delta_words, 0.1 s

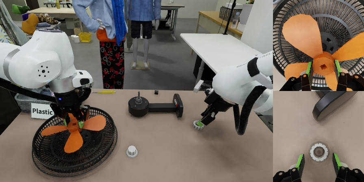R 304 525 555, -31 93 21, 54 -1 84, 66. L -227 462 457, 0 100 0, 98 0 -19, 50. Camera 570, 1 56 83, 100 -2 0

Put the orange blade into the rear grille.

R right 0 close 1 L left 5 tipaway 0 close 40
